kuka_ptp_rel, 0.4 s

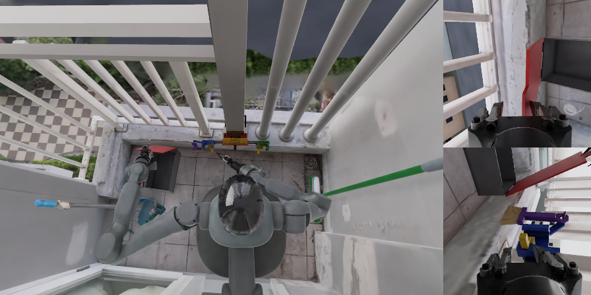R joints -47 56 -37 107 -67 -12 -10, 367 141 290, 54 77 -33, 16 29 94, 36. L joints 154 -30 -107 -122 17 11 39, 359 549 425, 61 19 -77, -79 7 -61, 45. Camera -11 6 1834, 26 7 -96, 4 -100 -7

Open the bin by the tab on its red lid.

R: GRIP(33.9)
L: PTP_REL {A1 -1.91, A2 12.34, A3 -3.75, A4 6.27, A5 -1.68, A6 4.12, A7 9.35}
L: GRIP(44.4)
